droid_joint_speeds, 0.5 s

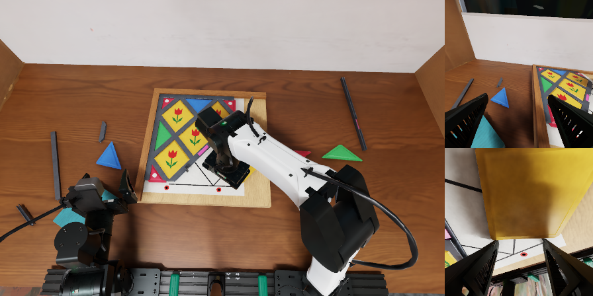R joints 41 111 87 -67 -4 75, 273 -15 92, -7 5 -100, -58 -81 0, 67. L joints 6 1 1 -8 0 -3, 241 278 174, 98 12 -13, 13 -99 5, 91. Camera 48 -1 751, 43 -1 -90, 1 -100 2

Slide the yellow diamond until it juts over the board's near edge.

[-0.09, 0.00, -0.01, 0.09, 0.00, 0.41, 0.26, 0.00, 0.00, 0.00, 0.00, 0.00, 0.00, 0.00]
